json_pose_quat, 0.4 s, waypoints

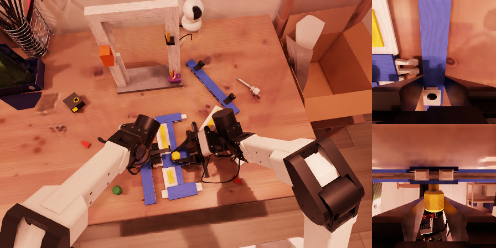R 358 -12 45, -4 94 -33, -100 -4 0, 26. L 375 90 15, 17 1 -98, -4 100 0, 32. Camera 152 -4 752, 40 -7 -91, -16 -99 0
{"right": {"position": [0.358, -0.012, 0.045], "rotation": [0.400, -0.589, 0.566, 0.416], "gripper": 0.026}, "left": {"position": [0.375, 0.090, 0.015], "rotation": [0.087, -0.022, 0.996, 0.001], "gripper": 0.032}}

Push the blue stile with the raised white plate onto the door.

{"right": {"position": [0.361, -0.018, 0.025], "rotation": [0.382, -0.586, 0.600, 0.388], "gripper": 0.000}, "left": {"position": [0.376, 0.086, 0.015], "rotation": [0.089, -0.022, 0.996, 0.004], "gripper": 0.000}}
